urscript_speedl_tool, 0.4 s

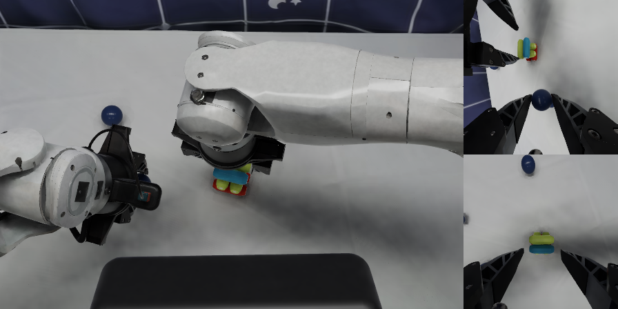R 3 780 394, 4 98 17, 97 0 -25, 64. L -126 765 355, 26 89 37, -22 43 -87, 34. Camera 867, 1 88 47, 100 -1 0

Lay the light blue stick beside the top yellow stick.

speedl(in_tool([0.074, 0.064, 0.012, 0.00, 0.00, -0.01]), a=5) # right
rq_move(50) # right
speedl(in_tool([0.000, 0.000, 0.000, 0.00, 0.00, 0.00]), a=5) # left
rq_move(255) # left
